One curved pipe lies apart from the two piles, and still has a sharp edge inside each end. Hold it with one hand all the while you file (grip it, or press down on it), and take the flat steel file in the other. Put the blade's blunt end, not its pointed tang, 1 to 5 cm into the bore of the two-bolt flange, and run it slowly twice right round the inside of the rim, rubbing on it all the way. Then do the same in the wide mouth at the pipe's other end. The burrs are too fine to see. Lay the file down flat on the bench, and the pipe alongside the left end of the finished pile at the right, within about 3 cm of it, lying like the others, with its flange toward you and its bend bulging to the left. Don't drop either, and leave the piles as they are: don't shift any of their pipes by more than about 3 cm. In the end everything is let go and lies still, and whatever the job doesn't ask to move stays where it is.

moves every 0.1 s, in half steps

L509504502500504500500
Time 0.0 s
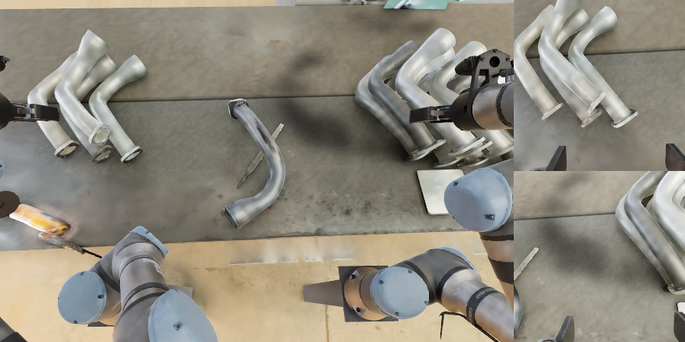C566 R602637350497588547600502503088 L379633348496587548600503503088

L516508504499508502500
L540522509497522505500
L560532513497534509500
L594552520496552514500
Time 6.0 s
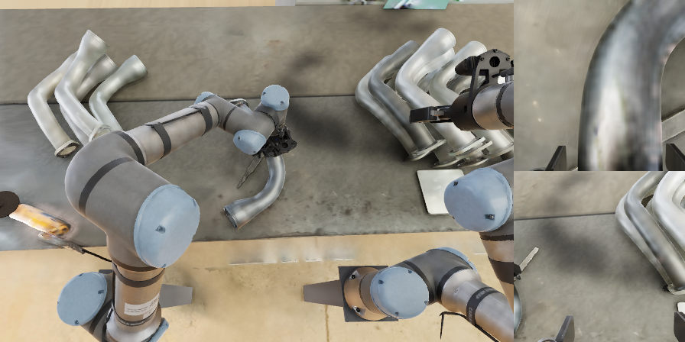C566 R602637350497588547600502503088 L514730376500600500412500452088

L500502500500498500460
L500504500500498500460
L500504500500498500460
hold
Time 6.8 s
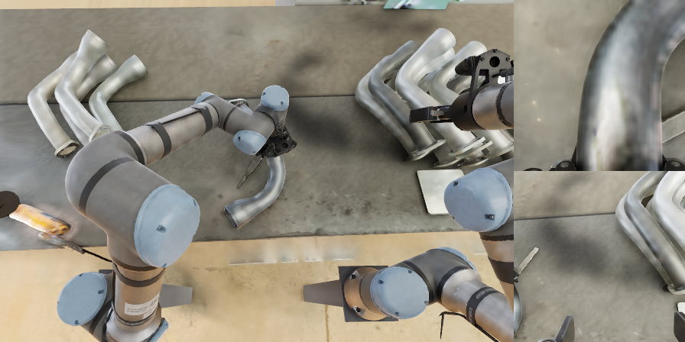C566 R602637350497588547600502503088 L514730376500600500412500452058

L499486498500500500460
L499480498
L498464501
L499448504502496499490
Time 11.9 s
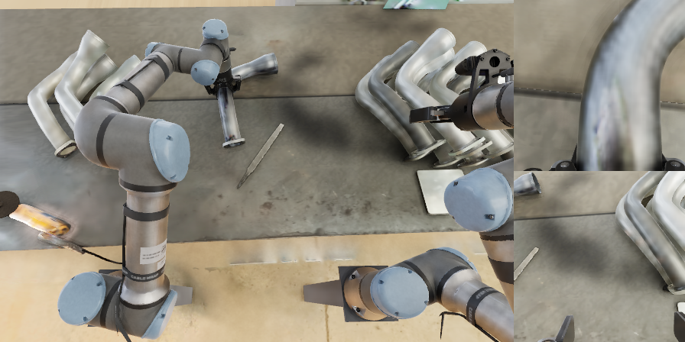C566 R602637350497588547600502503088 L471729438501600500599499516058

L500452500500500500514
L500426500500500500514
L503404495500502500511
L505396488
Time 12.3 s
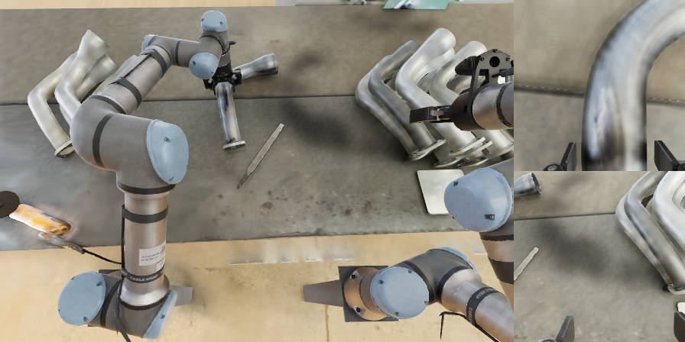C566 R602637350497588547600502503088 L471722438501600501599499516072

L524396462500514500500
L541402436500522500500
L566420401498536501500
L586440370499548502500
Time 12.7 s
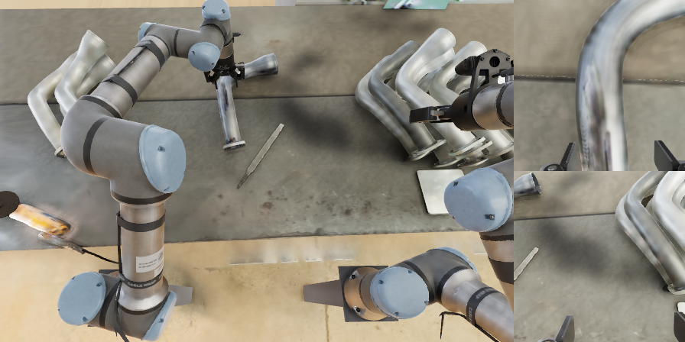C566 R602637350497588547600502503088 L476708432502600501600498508072

L601456349499556502500
L611466333499562502500
L616472328499564502500
L618476323499564502500
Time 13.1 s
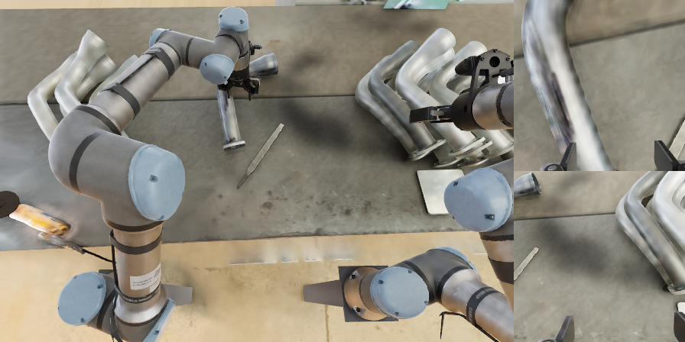C566 R602637350497588547600502503088 L487703416501600501599499486072

L616478328499564502500
L610480331499562502500
L598484352499554502500
L584486369499548502500
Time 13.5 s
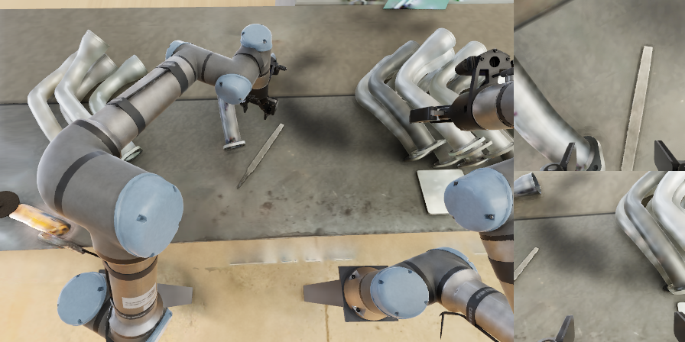C566 R602637350497588547600502503088 L501699396501600501592500461072

L564492400499536502500
L546496424499528502500
L529500450499518502500
L516504470498510501500
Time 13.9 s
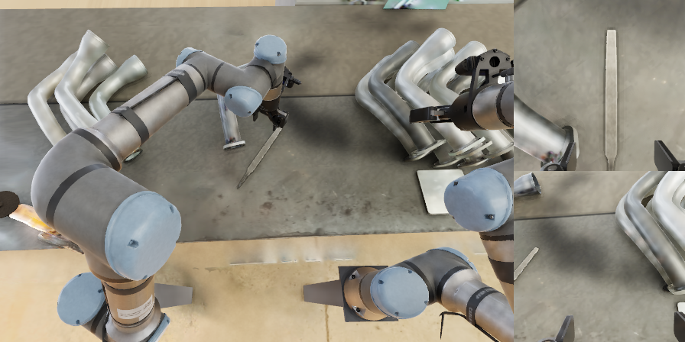C566 R602637350497588547600502503088 L509697385500600501585500448072

L507506481
L501506489
L500506492
L498506494
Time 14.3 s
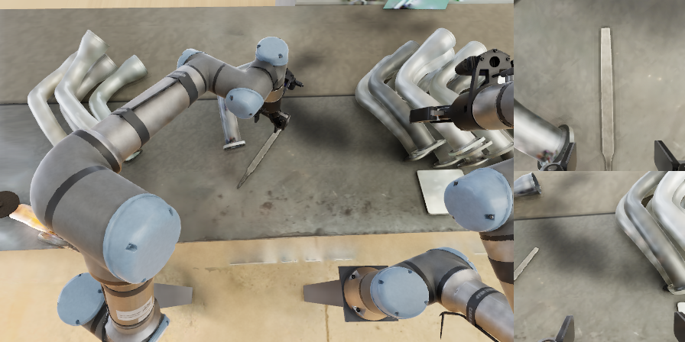C566 R602637350497588547600502503088 L510697383501600500584500446072

L499506496
L498506499
L498504499
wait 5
L501508504
L502516508
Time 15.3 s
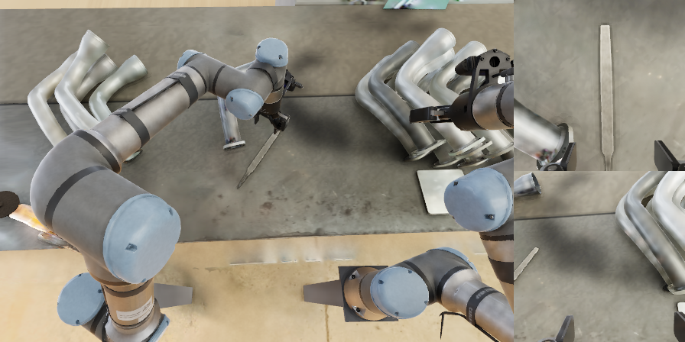C566 R602637350497588547600502503088 L510698382500600500584500446072

L509538516
L513558523
L519590534
L524614545
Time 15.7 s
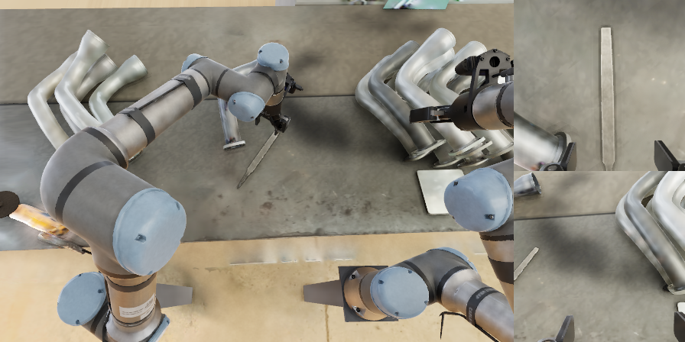C566 R602637350497588547600502503088 L511704385500600500584500446072

L524638547501498502500
L525652549
L520650538
L514646527
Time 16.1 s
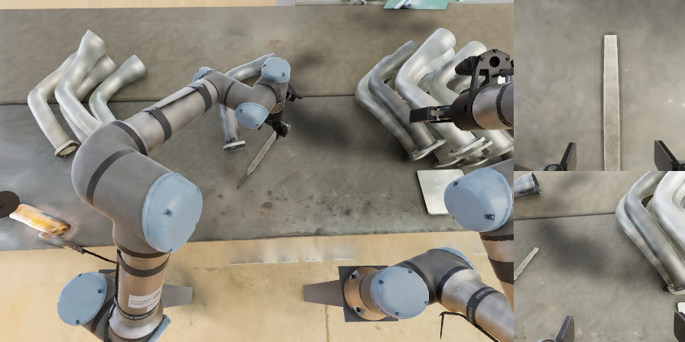C566 R602637350497588547600502503088 L514721391499600500585500447072

L509626516
L504608505
L502584501
L502564499
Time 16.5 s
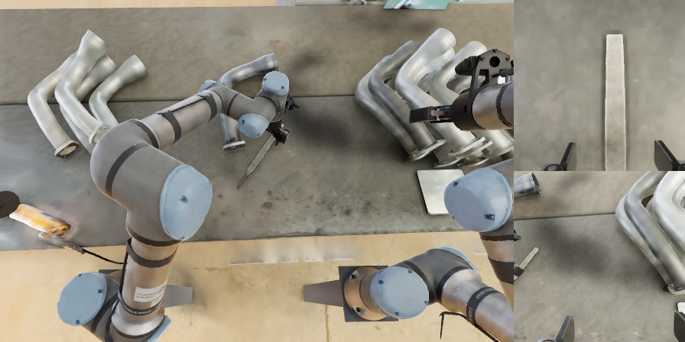C566 R602637350497588547600502503088 L515735392499600500585500447072

L502542499
L502526499
L502516499
L502508499
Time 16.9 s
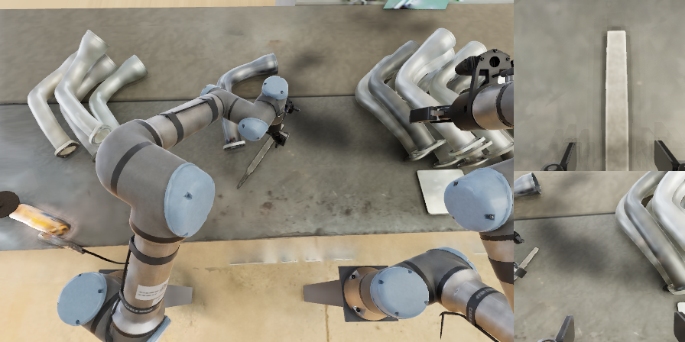C566 R602637350497588547600502503088 L515739392499600500585500447072

L502504499
hold
hold
hold
hold
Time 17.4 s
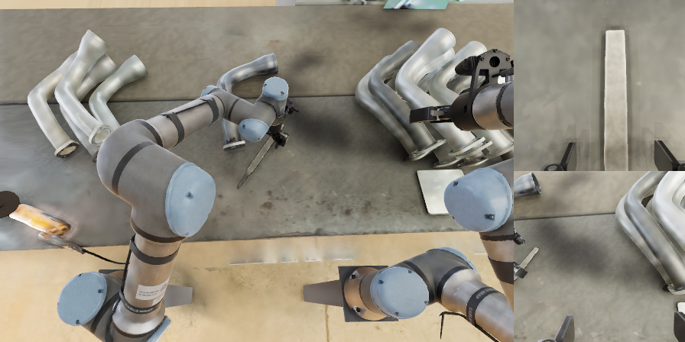C566 R602637350497588547600502503088 L515739392499600500585500447072

R500500500500500500463 L499502498500500500460
R500500500500500500463 L499506498499500498460
R500500500500500500463 L499506498499500498460
L500504500
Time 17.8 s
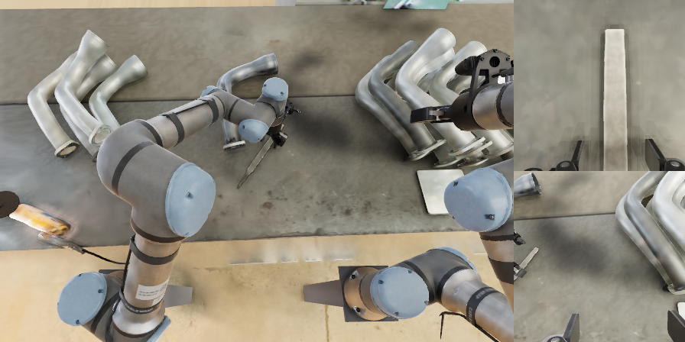C566 R602637350497588547600502503072 L515740392500600500585500447050

R500500500500500500471 L500502500500500500460
R500500500500500500486 L500500500500500500460
L500496500500500500468
L500492500500500500468
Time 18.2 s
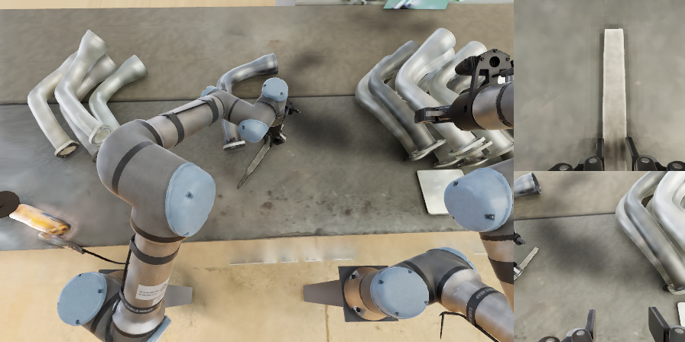C566 R602637350497588547600502503050 L515740392500600500585500447022

R492504500501498502500 L500486500500500500478
R484506501499498504500 L500480500500500500478
R459514502501494510500 L500470500500500500478
R437522504500492515500 L501462504
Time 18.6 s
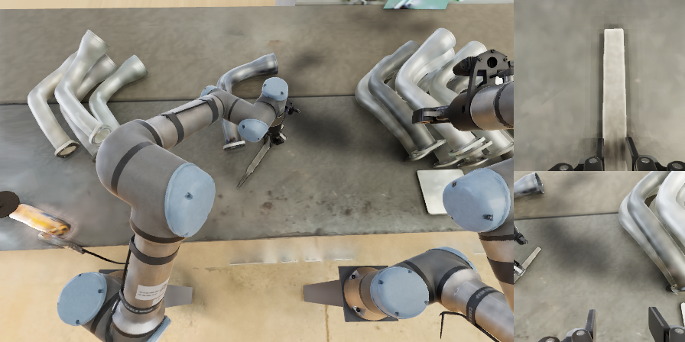C566 R600637350495588547600503504051 L515739391500600499585500447022

R402534506499488525500 L501438504
R375544508499486532500 L501418504
R346554508499482538500 L500382500502494493490
R328562510500480542500 L499354496500490487490
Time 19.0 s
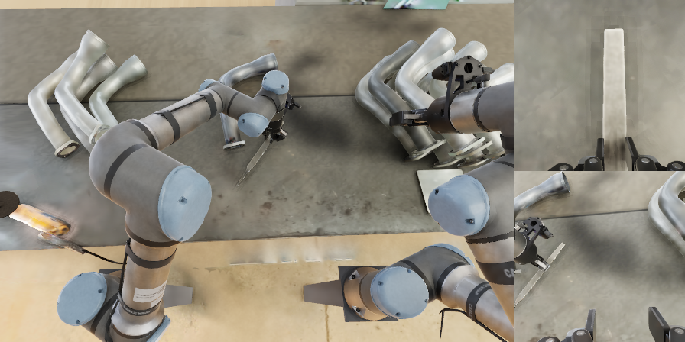C566 R586642351482587546598515510051 L515731391500600499585499447022

R315568509499478546500 L496340487500476471490
R307570510500476548500 L494336481498466459490
R304570508498476549500 L491348471496452445490
R302570509498476549500 L487360464495442433490
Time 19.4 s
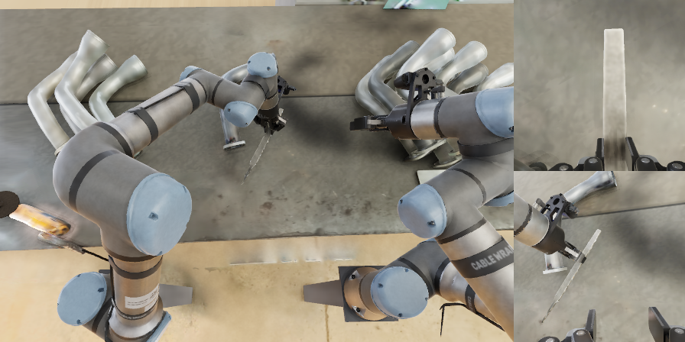C566 R563650353461581544592534519051 L514713389516599499590486459022

R307572510499476546500 L486370460494436425490
R309572511499478546500 L486378458493432421490
R325576515499480540500 L483380457492430419490
R339578519500484534500 L483382457492428417490
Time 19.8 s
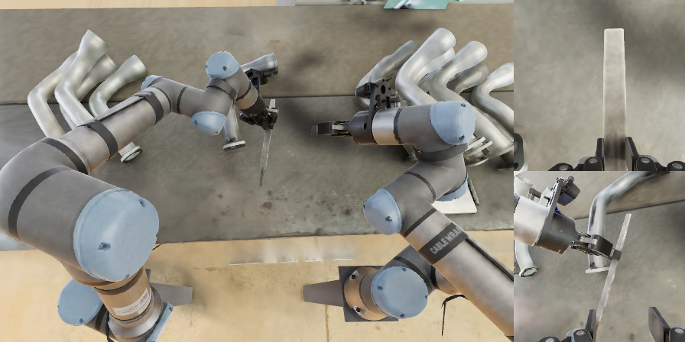C566 R540659355443572539582550527051 L513698385546589505588456485022

R361580525499488523500 L483386457492430419490
R379582530498492515500 L483388457493432421490
R397582533498494509500 L484400461494440431490
R409584538 L485412465494448439490
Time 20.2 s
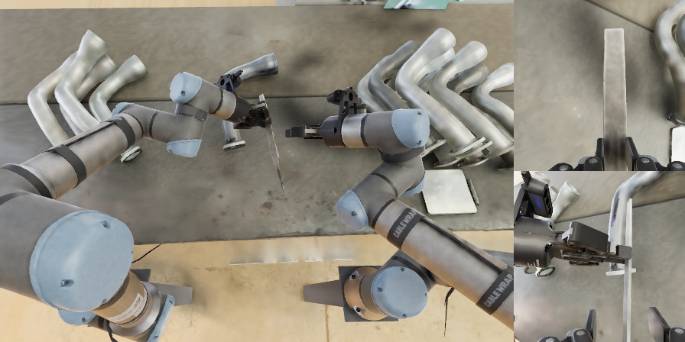C566 R525668359436568536577557530051 L511686380568571520570429510022

R421576536 L488432472496462453490
R433570533 L492448479498472465490
R445556527 L494464487499482477490
R458546521 L496476493500490487490
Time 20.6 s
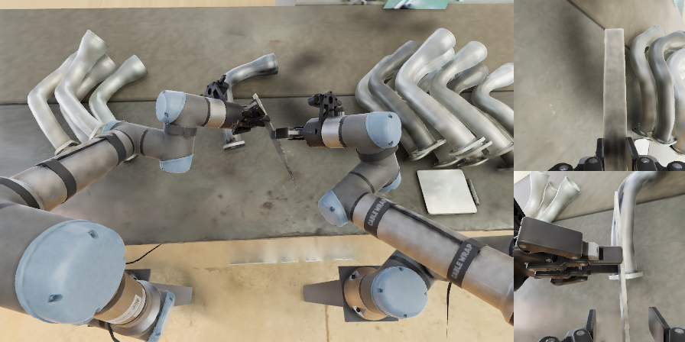C566 R517677363435567536576557531051 L510680377575559529556419520022

R473530514 L499484496500494494490
R482518510 L499490498
R489508505 L499492498
R495504504 L499494498
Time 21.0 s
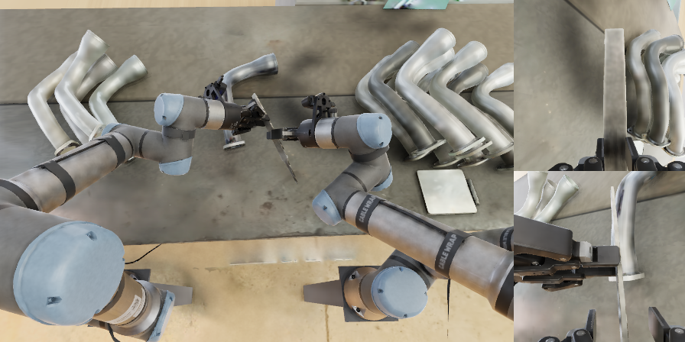C566 R514680364435567536576557530051 L509679377576558530554418521022

R497502503 L500496500
hold
hold
hold
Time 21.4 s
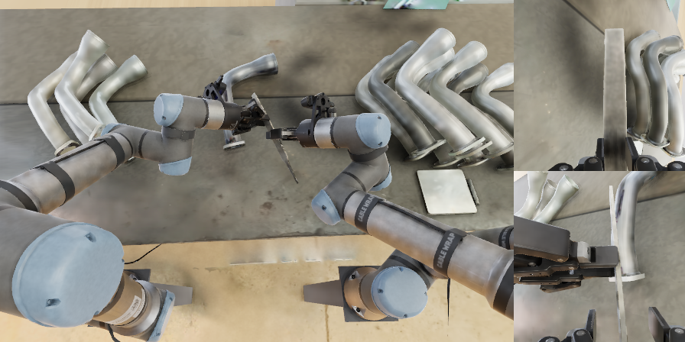C566 R514680364435567536576557530051 L509678377576558530554418521022

hold
hold
R492504502502500501460
R487510506502500501460
R483512507502500501460
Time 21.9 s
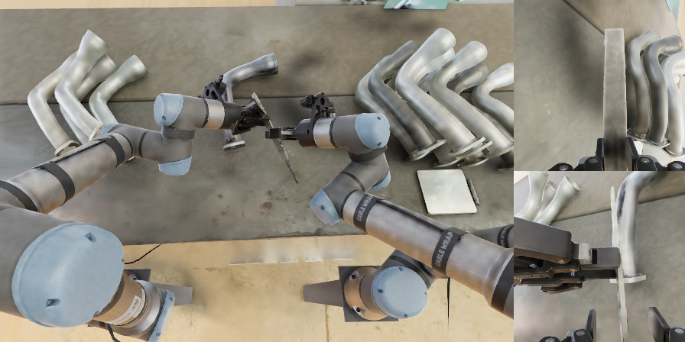C566 R513680365435567536576558531046 L509678377576558530554418521022

R485514506502498501490
R489512503502498501460
R494508502502498501472
R498506499500500500486
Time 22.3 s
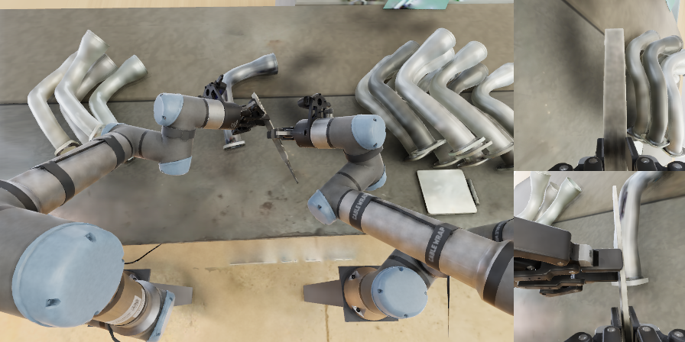C566 R512681366434566537575558531009 L509678377576558530554418521022

R499504498500500500490
R499502498500500500494
R499502498500500500494
R499502498500500500494
hold
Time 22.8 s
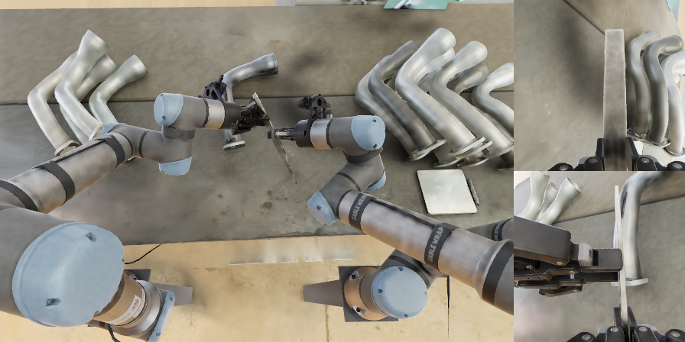C566 R512681366434566537575558532006 L509678377576558530554418521022

hold
hold
L499498498500500500540
L499498498500500500540
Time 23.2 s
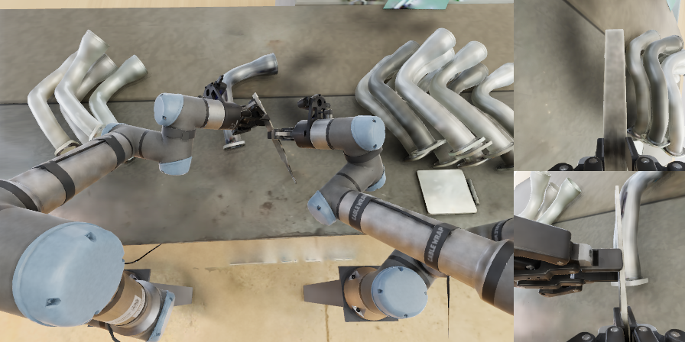C566 R512681366434566537575558532006 L509678377576558530554418521022

L493492496500500500540
L486486494500500500540
L464472486500500500540
L444460479500500500540
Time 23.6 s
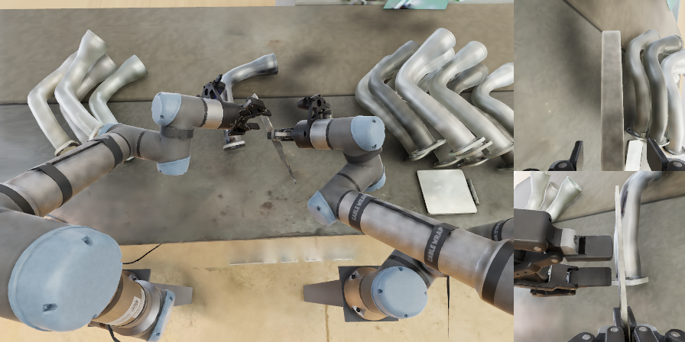C566 R511682365434566537575558532006 L508677376576558530554418521061

L429460486499500504527
L421464494497502509525
R496504495 L424490525494504523517
R493508490502502499494 L428516553491506532500
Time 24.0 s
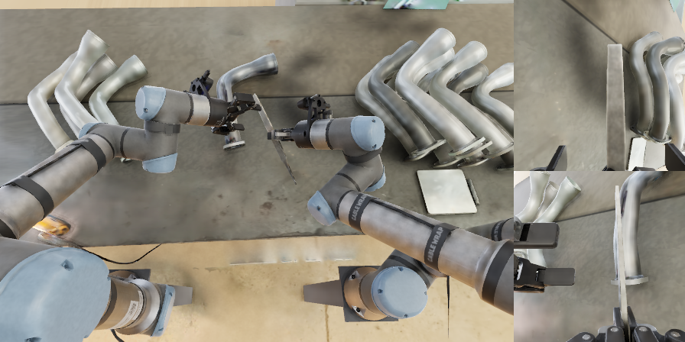C566 R511682365434566537575558531006 L499673376574561528557421522087

R482522474506506498495 L431546591487508548500
R469534459511510497495 L431570619484512559500
R453554435515518495494 L429592640481514568500
R439570416521522494494 L427602653478516573500
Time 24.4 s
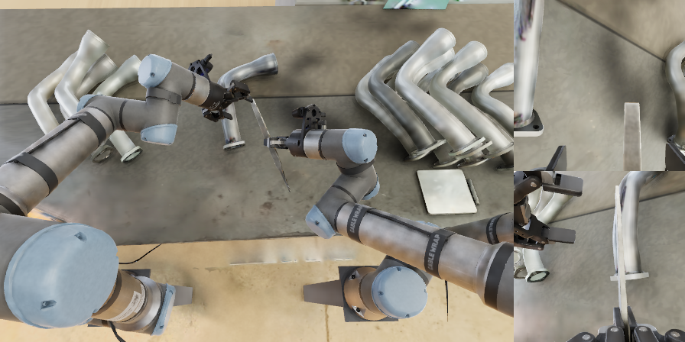C566 R509685362436566540577556531006 L492679387562575523571434523087

R431582402523526493494 L424608658477516578500
R426588393525528493494 L423610663478516580500
R432582399523528493494 L425608660477516578500
R440574409521524494495 L428604657479516575500
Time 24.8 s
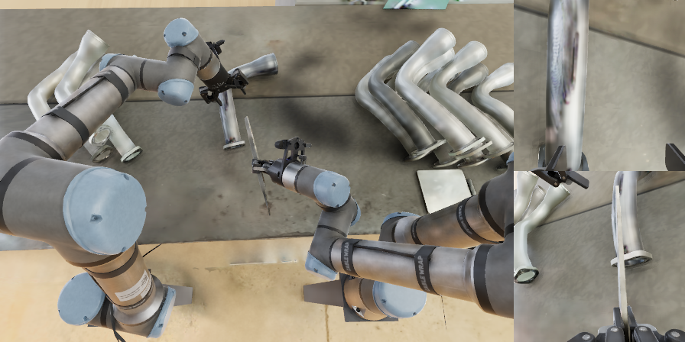C566 R499697349445564554583550526006 L482694409532594510591467523087

R454554428518520497495 L435592638480514566500
R465540446514514498495 L442582622482512560500
R477524465510508499494 L457562592487508546500
R486514481506506500494 L466546569489506534500
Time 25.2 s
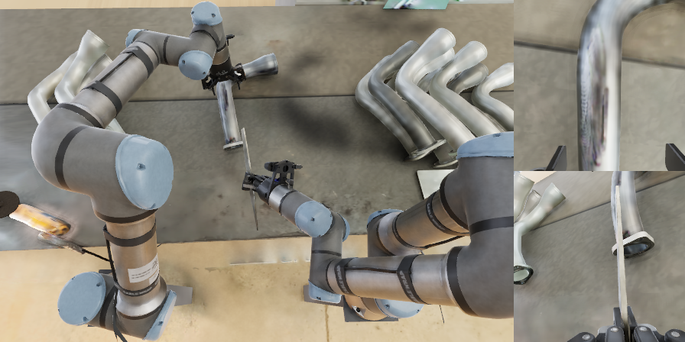C566 R494703341450561561585547523006 L475704424508600502598492520087

R493508490 L480530544494504523500
R496504495 L487518525496502514500
L493510512498502507500
L495504506
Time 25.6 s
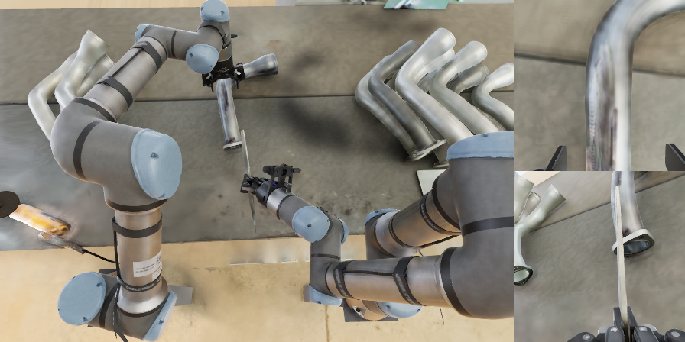C566 R494703340450560563585547523006 L473706428500600500598500519087

L499502502
hold
hold
hold
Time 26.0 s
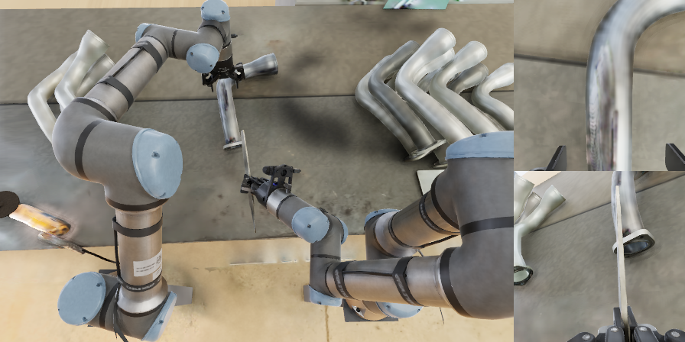C566 R494703340450560563585547523006 L473707429500600500598500518087

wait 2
L499508498
L497518497
L496542495
L494566493
L494588493
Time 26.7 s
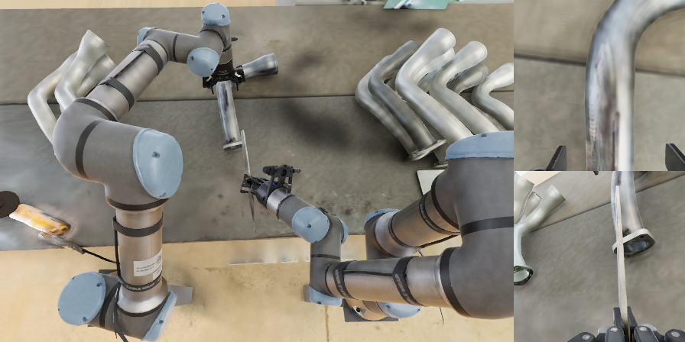C566 R494703340450560563585547523006 L473709428500600500598500518087

L494606495
L497604497
L498600499
L498582499
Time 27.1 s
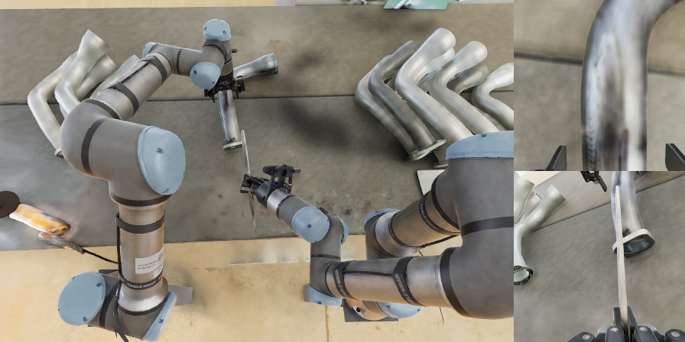C566 R494703340450560563585547523006 L473721428500600500598500518087

L498566499
L498544499
L498528499
L498516499
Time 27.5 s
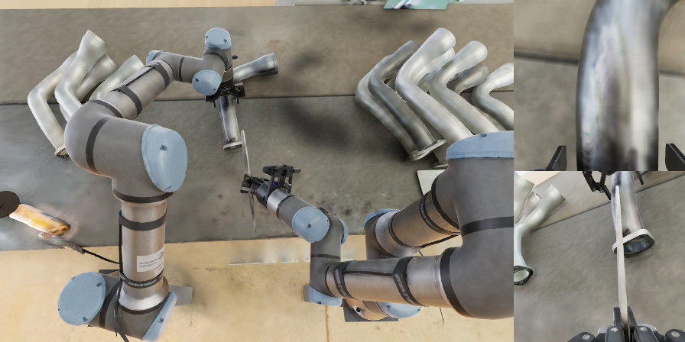C566 R494703340450560563585547523006 L473729428500600500598500518087

L498508499
L498504501
hold
hold
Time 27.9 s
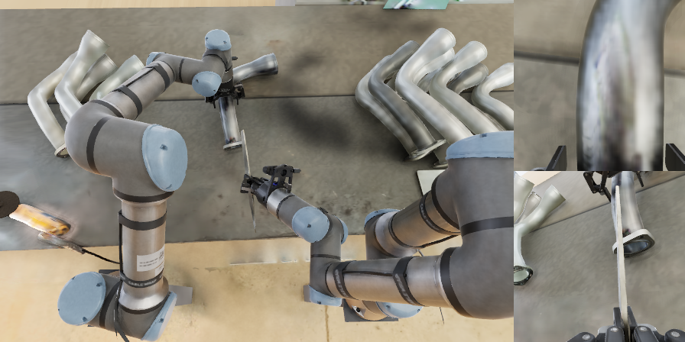C566 R494703340450560563585547523006 L472730428500600500598500518087

hold
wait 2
L502500499500500500460
L502502499500500500460
L502502499500500500460
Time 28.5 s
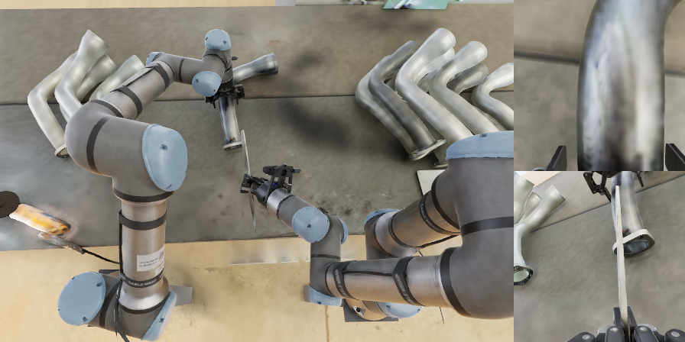C566 R494703340450560563585547523006 L472730428500600500598500518080

hold
L500500500500500500460
L500500500500500500460
L500498500500500500460
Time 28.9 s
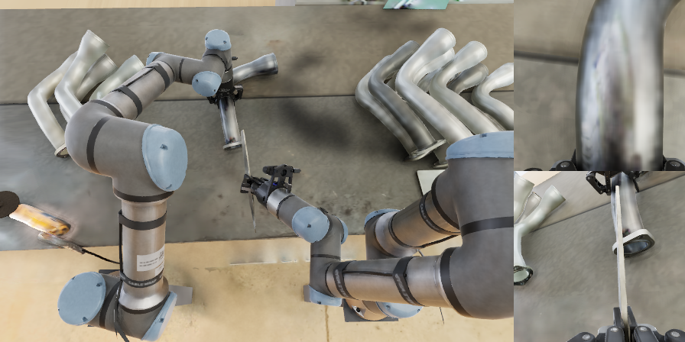C566 R494703340450560563585547523006 L473730428500600500598500518058

L500498500500500500460
L498490501496500499460
L497482503491500498490
R499500498 L497476503486502496490
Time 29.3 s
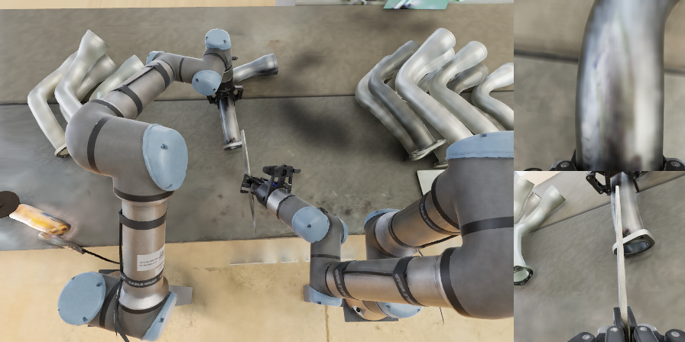C566 R494703340450560563585547523006 L472729428500600498598500518058

L494470508484502494490
R499500496 L494466508482502495490
R499500498499498498495 L495464510482502495490
R499500498 L495464510482502495490
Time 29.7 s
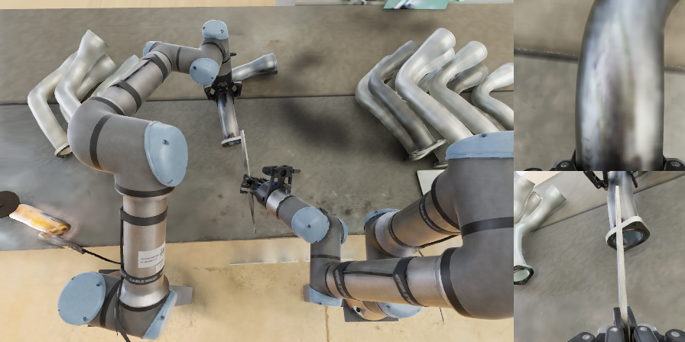C566 R494703340450560563585547523006 L472726428502599490598500517058

L493464511481504493490
R499500498 L493464511481504493490
L493464511481504493490
L495468510484502494490
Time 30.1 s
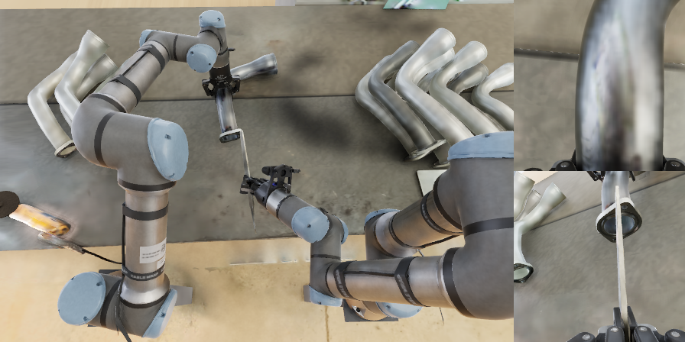C566 R493703340450560562585546523006 L471723429504598483599499516058

L495472510484502496490
L498480507489500497490
L498486507493500498490
L499490504
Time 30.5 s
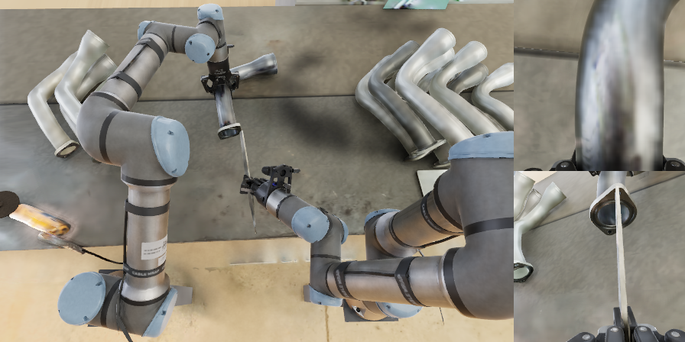C566 R493703340450561562586546524006 L471720430505597477599498516058

L499492502
L499494502
L499494502
L499494502
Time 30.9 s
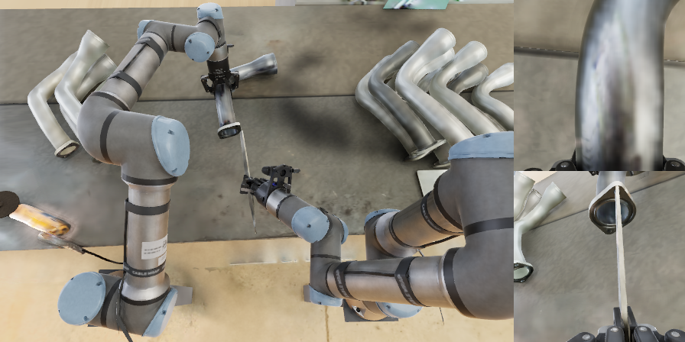C566 R493703340450561562586546524006 L471720430505597476599498516058

L499496502
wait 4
R496510499
R490518501
R478544502496498499495
R464566505494496500495
R455580516491494498495
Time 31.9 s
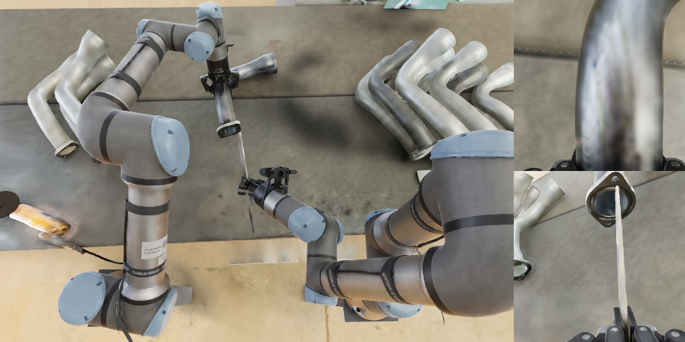C566 R491708340450561561585547523006 L470720431506597477599498516058

R448586528491494498495
R454568543493494498495
R463546557496496499495
R473526564
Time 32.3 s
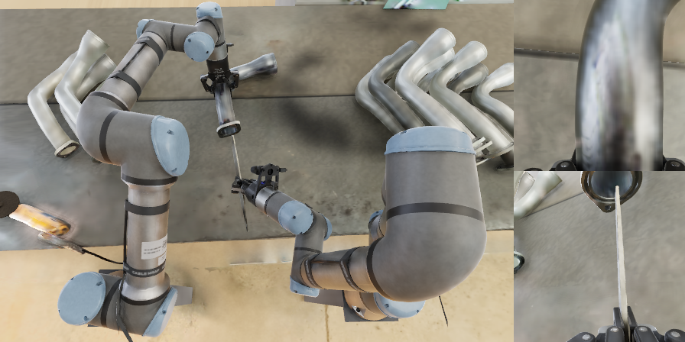C566 R486716343449563558585547523006 L470720431506597477599498516058

R480510566
R491512559
R498516551
R502526541
